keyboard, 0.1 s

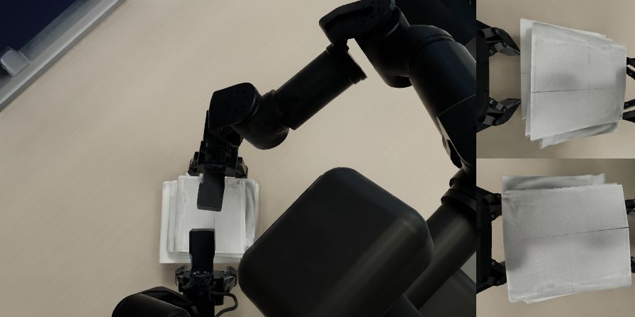R -44 1146 150, -3 96 -26, -99 0 13, 84. L -65 1133 -55, 1 97 26, 100 0 -2, 84. Camera 1168, 0 99 17, 100 0 0

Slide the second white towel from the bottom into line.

R> x1 L> r2 w4 q1 x1
